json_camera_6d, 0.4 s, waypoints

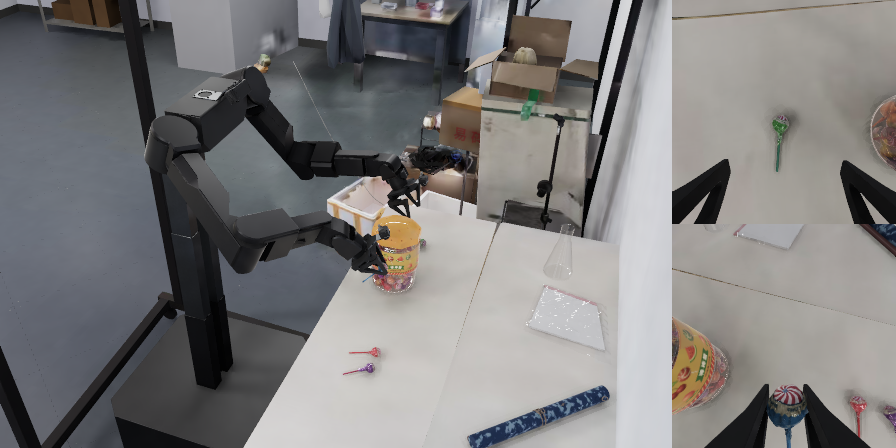R 130 123 1787, 73 56 39, -4 61 -79, 26. L 255 -48 2156, 47 84 27, -47 49 -73, 84. Camera 1318, 0 -83 -56
{"right": {"position": [0.130, 0.123, 1.787], "rotation": [0.686, -0.560, -0.465, -0.042, 0.608, -0.793], "gripper": 0.026}, "left": {"position": [0.255, -0.048, 2.156], "rotation": [0.749, -0.216, -0.627, -0.469, 0.495, -0.731], "gripper": 0.084}}

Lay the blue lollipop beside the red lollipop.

{"right": {"position": [0.132, 0.263, 1.807], "rotation": [0.938, -0.170, -0.303, -0.160, 0.562, -0.812], "gripper": 0.022}, "left": {"position": [0.255, -0.048, 2.156], "rotation": [0.748, -0.216, -0.627, -0.470, 0.495, -0.731], "gripper": 0.085}}
